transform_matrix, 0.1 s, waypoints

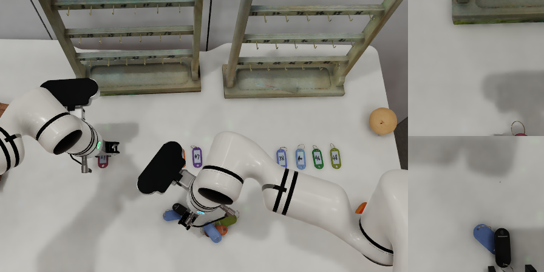R 295 -11 53, 2 11 -99, 82 -56 -5, 36. L 427 184 47, 19 1 -98, 6 -100 0, 21. Camera 151 3 866, 36 -5 -93, -2 -100 4
right matrix: 0.566 0.824 0.016 0.295 0.818 -0.564 0.113 -0.011 0.102 -0.051 -0.993 0.053; gripper: 0.036
left matrix: 0.980 0.055 0.191 0.427 0.055 -0.998 0.007 0.184 0.191 0.004 -0.982 0.047; gripper: 0.021

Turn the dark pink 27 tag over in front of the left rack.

right matrix: 0.561 0.827 0.020 0.297 0.820 -0.559 0.124 -0.007 0.114 -0.053 -0.992 0.043
left matrix: 0.980 0.058 0.189 0.427 0.058 -0.998 0.007 0.184 0.189 0.004 -0.982 0.043; gripper: 0.016
